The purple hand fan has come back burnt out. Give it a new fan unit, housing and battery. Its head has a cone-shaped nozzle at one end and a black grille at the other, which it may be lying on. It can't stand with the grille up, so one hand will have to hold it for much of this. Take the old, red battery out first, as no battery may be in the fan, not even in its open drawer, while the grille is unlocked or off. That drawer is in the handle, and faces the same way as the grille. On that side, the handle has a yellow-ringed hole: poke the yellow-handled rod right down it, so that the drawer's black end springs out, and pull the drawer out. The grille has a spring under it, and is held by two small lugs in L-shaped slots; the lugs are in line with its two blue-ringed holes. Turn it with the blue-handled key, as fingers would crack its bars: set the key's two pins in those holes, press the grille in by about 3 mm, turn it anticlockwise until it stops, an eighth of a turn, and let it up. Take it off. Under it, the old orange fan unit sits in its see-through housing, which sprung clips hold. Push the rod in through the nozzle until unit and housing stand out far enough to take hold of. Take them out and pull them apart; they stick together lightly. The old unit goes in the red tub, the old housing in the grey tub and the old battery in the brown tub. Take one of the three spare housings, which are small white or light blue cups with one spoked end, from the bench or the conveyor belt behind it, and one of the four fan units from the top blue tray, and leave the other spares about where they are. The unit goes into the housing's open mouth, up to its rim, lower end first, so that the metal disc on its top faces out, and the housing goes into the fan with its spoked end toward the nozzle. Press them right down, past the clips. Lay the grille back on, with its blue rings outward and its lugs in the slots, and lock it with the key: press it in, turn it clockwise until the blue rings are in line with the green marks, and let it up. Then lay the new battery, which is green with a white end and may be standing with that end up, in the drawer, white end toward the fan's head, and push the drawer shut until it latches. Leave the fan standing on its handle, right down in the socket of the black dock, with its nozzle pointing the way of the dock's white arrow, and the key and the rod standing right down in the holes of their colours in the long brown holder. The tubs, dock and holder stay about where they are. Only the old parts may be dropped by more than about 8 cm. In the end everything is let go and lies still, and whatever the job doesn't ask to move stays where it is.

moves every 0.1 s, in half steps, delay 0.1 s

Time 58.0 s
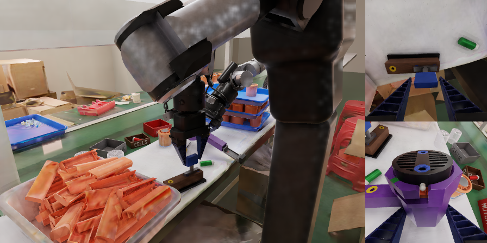C520 R508598479435560454430475566068e607520533 L505595417501600500579499561058e488514357

hold
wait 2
L500488500
L500476500
L498452508504504501500
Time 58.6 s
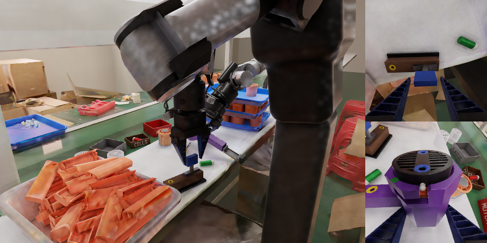C520 R508598479435560454430475566068e607520533 L505593416501600500579499561060e487513357

L497434516506508502500
L496436549517522507505
L497444576528536510505
L502454601538550511508
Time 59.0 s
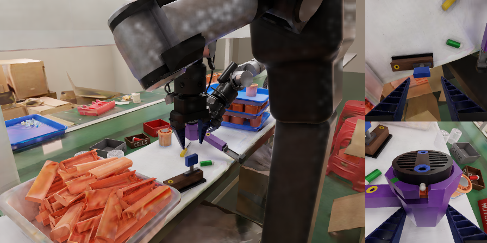C520 R508598479435560454430475566068e607520533 L505582423499600508585497553063e484509358

L501460617544556513506
L502464621546558513509
L503464620546560513507
L501468604540552512509
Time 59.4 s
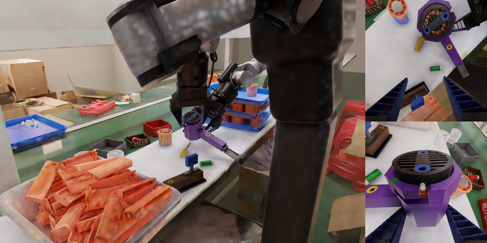C520 R508598479435560454430475566068e607520533 L506574446501592539599494513072e483508360

L498472593535544510506
L496482563523530507500
L497490539513518504500e502512507
L499496516506508502500e503512503
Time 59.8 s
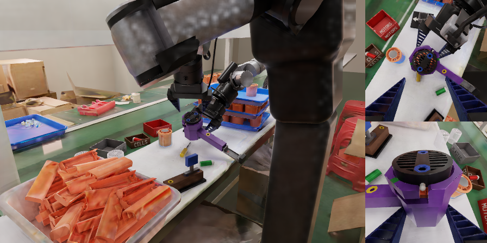C520 R508598479435560454430475566068e607520533 L506569462509582556599500484079e483508361

L500498506
hold
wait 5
L500510508
L500520515
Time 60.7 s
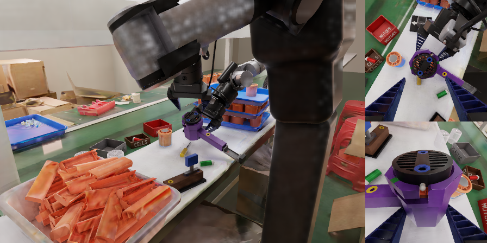C520 R508598479435560454430475566068e607520533 L507569464510581558598501482079e483511362

L504536522
L506544531
L505538524
L503528518
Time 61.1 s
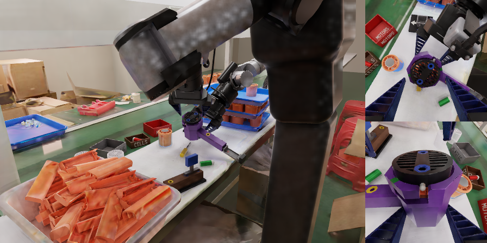C520 R508598479435560454430475566068e607520533 L507576469510581558598501482079e485516366

L501514511500502500460
L501506504500502500460
L499502502500500500460
L500502500500500500460
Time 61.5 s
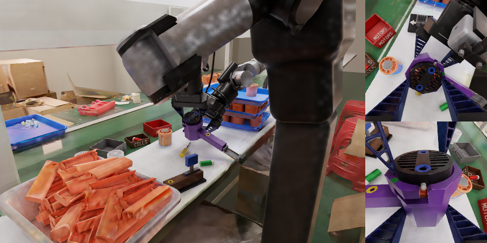C520 R508598479435560454430475566068e607520533 L508578471510581558598501482062e485518368

L500502500500500500460
L500500500500500500460
L499490496
L499480489
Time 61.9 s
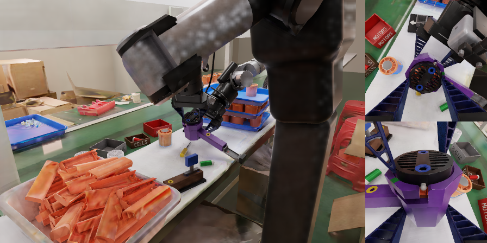C520 R508598479435560454430475566068e607520533 L508578470510581558598501482062e485517368

L493462475
L489450468498500501490
L472476454489498503490
L462506445484498504490
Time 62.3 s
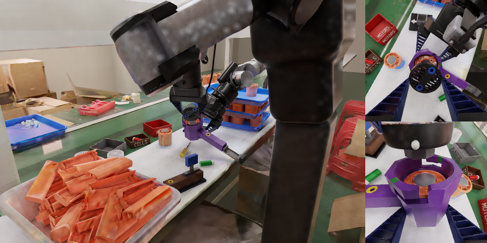C520 R508598479435560454430475566068e607520533 L506572465510583556598501481062e483512364

L445544432476500503490
L436568427472500504490
L429580423469498506490
L431580422469498506490
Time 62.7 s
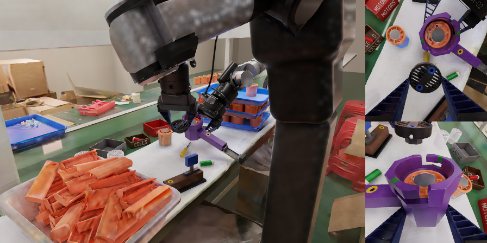C520 R508598479435560454430475566068e607520533 L495581451508591541598500481062e482507361

L434578425469498506490e505518504
L440576428471498506490e508524509
L458570450480498503490
L471564464485498502490
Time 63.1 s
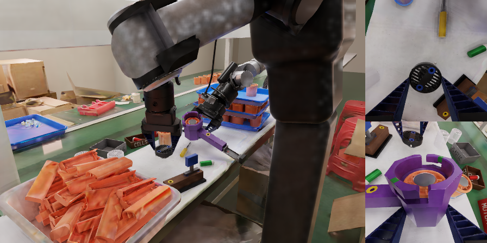C520 R508598479435560454430475566068e607520533 L482597437503598522598501481062e483510362

L486550483494500500490
L495536494
L500518500500500500520
L502508501500500500520
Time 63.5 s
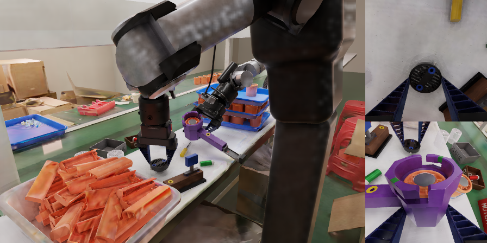C520 R508598479435560454430475566068e607520533 L480606434503598517598500482062e484514363

L500502500500500500517
hold
hold
hold
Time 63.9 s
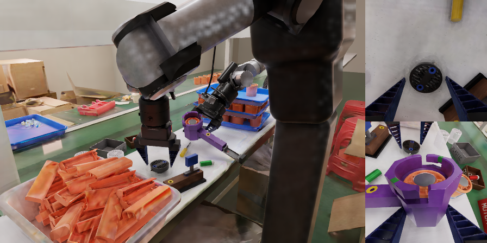C520 R508598479435560454430475566068e607520533 L480607434503598517598500482080e484514363

L501484498
L499466496
L512460516513502498493
L527464537528502496493
L548484558542504491482
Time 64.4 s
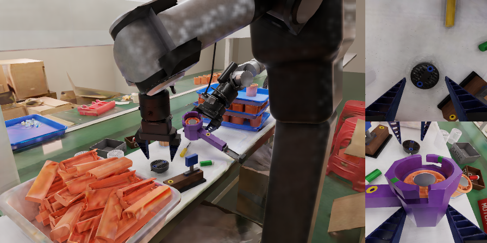C520 R508598479435560454430475566068e607520533 L481601436504597524598500481076e485512361

L560498574550508487486
L561506570548508487479
L552506563543506488486
L534506541529502492491
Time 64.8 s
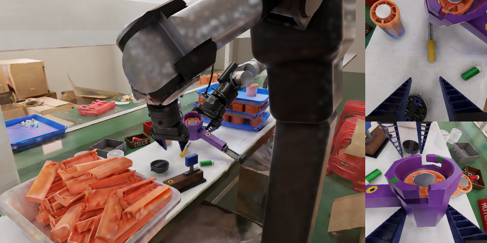C520 R508598479435560454430475566068e607520533 L494600452515581557597500474049e490515354

L520506525518500495500e521524494
L509504511509500498500e514516496
hold
hold
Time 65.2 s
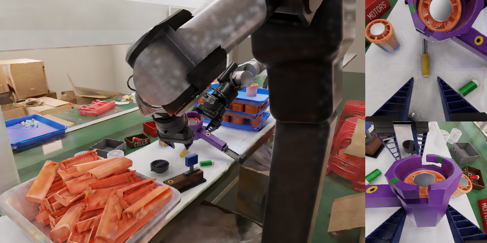C520 R508598479435560454430475566068e607520533 L497601455517576563596500474047e493519353

hold
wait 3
L504506509
L508516517
L511528526
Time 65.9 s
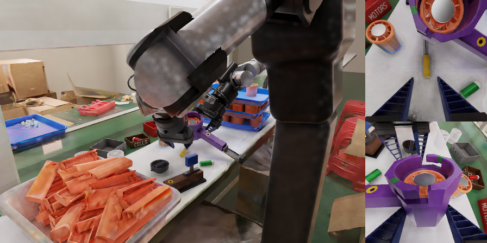C520 R508598479435560454430475566068e607520533 L497602456517575564597501474047e494520354

L514538531498498499500
L511532528
L507526519
L502520513
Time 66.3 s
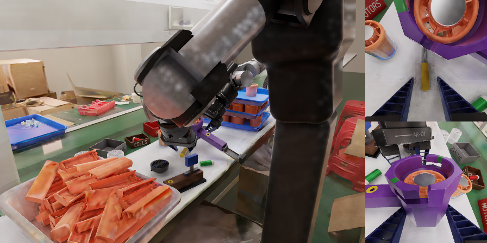C520 R508598479435560454430475566068e607520533 L499608462516575564597500475047e495526359

L503516511
L500508506500500500460
L499504502500500500460
L502502501499502502466
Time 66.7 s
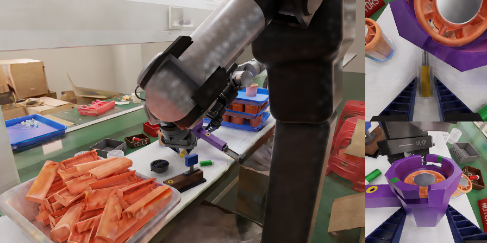C520 R508598479435560454430475566068e607520533 L500611464516576564597500476016e496528361

L502502501499502502485
L502502501500502500485
L502502499500500500485
hold
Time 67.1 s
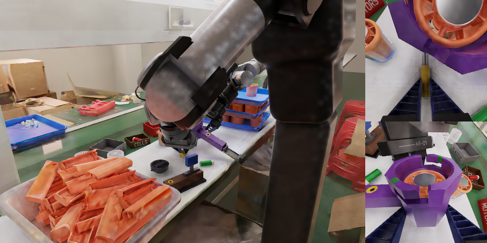C520 R508598479435560454430475566068e607520533 L500611464516575564597500476016e496528362

hold
hold
hold
R507494506496506493490 L501488498
R513488514493512488490 L501476498
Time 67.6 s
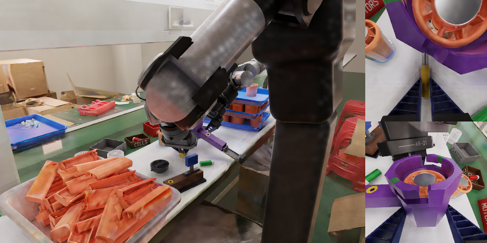C520 R508598479435560454430476567068e608519533 L500610464516576563597500475016e496528361

R527474529487526473490 L495448494502496499490
R540464541480538461490 L494428486507490498490
R542450548477546456490 L492426456515472492490
R546448549477552452490 L493434429521456485490
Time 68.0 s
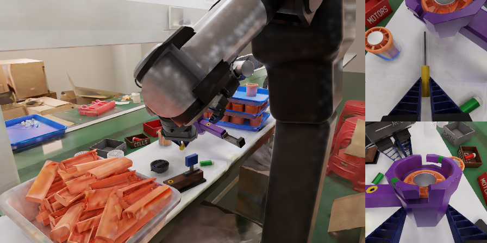C520 R515593486440570460444500583068e612516535 L499600461513573567598498483016e497524354

R538450542478556454490 L522448423526458481490
R525454534479556456490 L550452435531464478490
R515460521481558459490 L582462453534476477490
R506464516484562462490 L598464470535486481490
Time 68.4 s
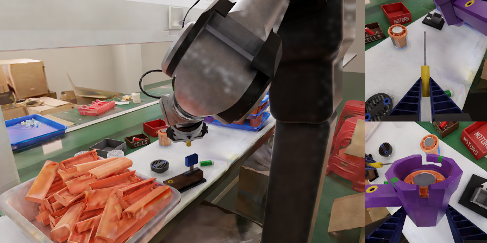C520 R522584494453583470489528595068e612510538 L505590447502557582598484509016e511516335

R492468500487566465490e452520492 L569474499522496488490
R481472492489568468490e438528484 L528480525510498495490
R470476481492570471490 L500482527506500502490
R464482481496572470490 L499490512
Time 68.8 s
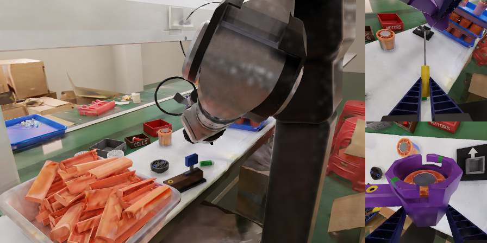C520 R521578494464592483544533583068e601513536 L516586447502546589596474511016e517514330

R460482472498570472490 L498496501
R462484474498572470490 L498496501
R465486477498566472490 L498496501
R468488480497560474490 L498496501
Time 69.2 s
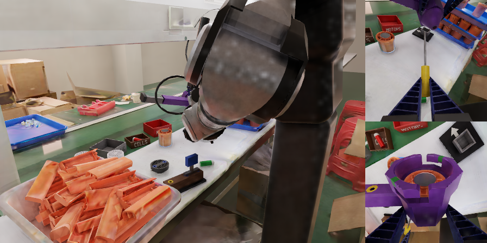C520 R513575488479598495586521547068e581515529 L516585448502545589596475511016e517515331

R479492488499542481490 L499496502
R485494494500526487490e465470492
R496498499500512494490e484472506
R500500508
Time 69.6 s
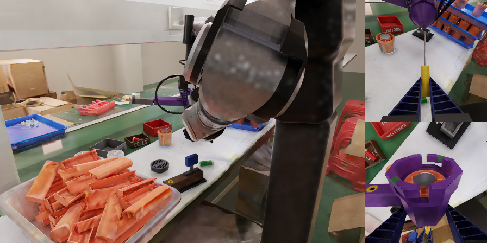C520 R509573485490599498597510521068e570513523 L516585448502545589596475510016e517515330

R505504506
R503502503
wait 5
L495494509
L494488515498498499490
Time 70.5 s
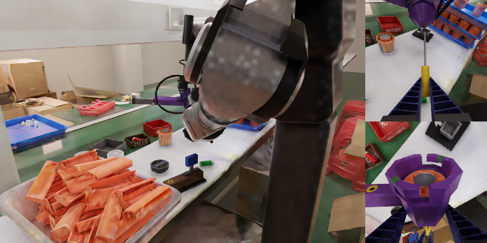C520 R509573486490600498597510521068e569511524 L516585448502545589596476510016e518515331

L492484521
L494486521
L492488527
L493488531
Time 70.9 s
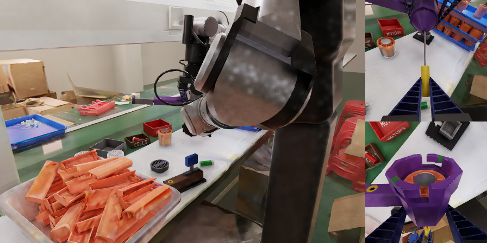C520 R509573486490600498597510521068e569511524 L515582452502546589597476511016e521519332

L493486538
L493486540
L491486537
L492488535
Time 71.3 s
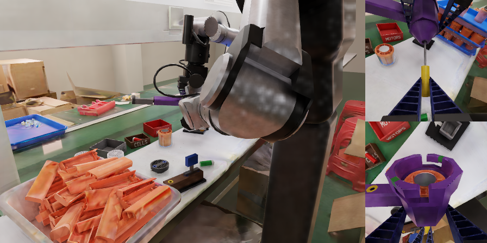C520 R509573486491600498597510521068e569511524 L514580460502546589597476511016e523526336

L492488533
L492486535
L492486533
L492486533
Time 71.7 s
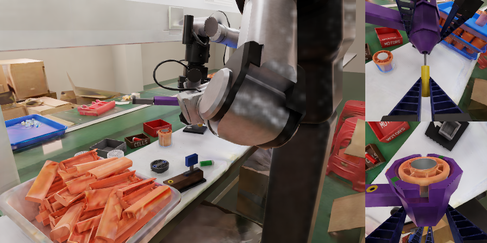C520 R509573486491600499597509521068e569511524 L513578466502546589597476511016e523531340

L494492521
L495496509
hold
hold
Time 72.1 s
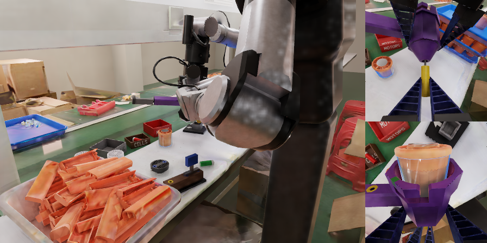C520 R509573486491600499597510521068e569511524 L512577469502546589597476510016e523533343

L501504490
L502508478
L510518451
L514524431
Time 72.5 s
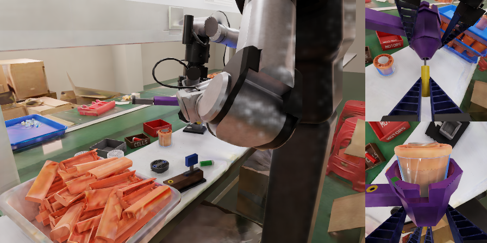C520 R509573486490600498597510521068e569511524 L512577466501545589596476511016e523530340

L519528420
L517528420497500497490
L509520417500492487490
L502510415502484480490
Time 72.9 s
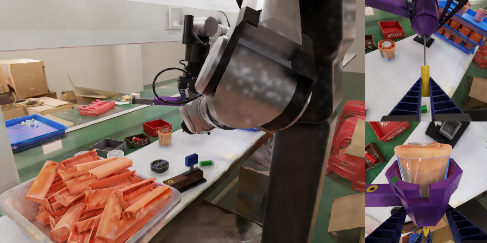C520 R509573486490600498597510521068e569511524 L514581449501544590595471514016e518514331

L486496413504472464490
L476482412507462448490
L466472411511456441490
L464468410512452437490
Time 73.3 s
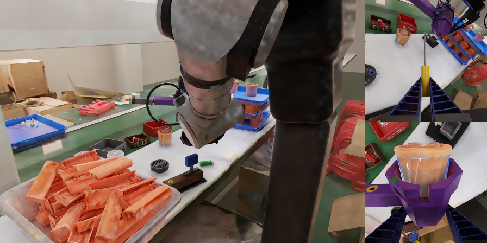C520 R509573486490600498597510521068e569511524 L510578434492540591578445530016e509498328

L463470412510452436490
L464470415510452436490
L466472423512452437490
L469476428513450435490
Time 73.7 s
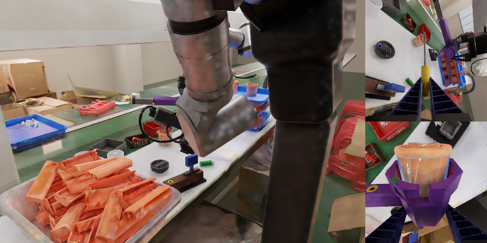C520 R509573486490600498597510521068e569511524 L502570418478537590530415543016e504483329

L472482440513450435490
L475486449513450435490
L480488463515450436490
L481492472515450436490
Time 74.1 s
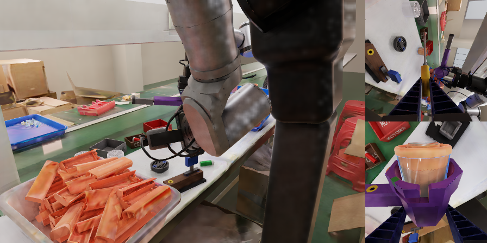C520 R509573486490600498597510521068e569511524 L495566406464542583472410533016e502476330

L486496483517450436490
L488500490516450438490
L492504498517450436490
L494506505517450436490
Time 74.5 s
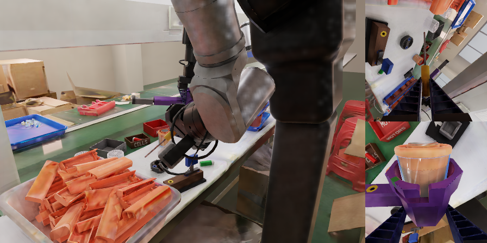C520 R509573486490600498597510521068e569511524 L491566403456551574426433503016e501472332

L493508508517450436490
L493506510518450439490
L493506510518450439490
L494506513518450439490
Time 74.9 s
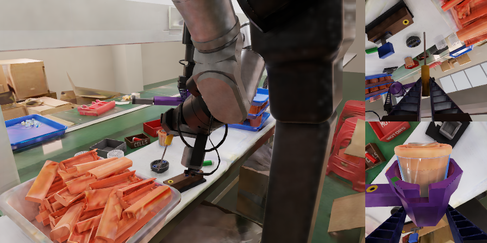C520 R509573486490600498597510521068e569511524 L490569403457564564410475465016e499468334

L495520511512468460490
L498534508506484479490
L498528499503492490490
L498508499
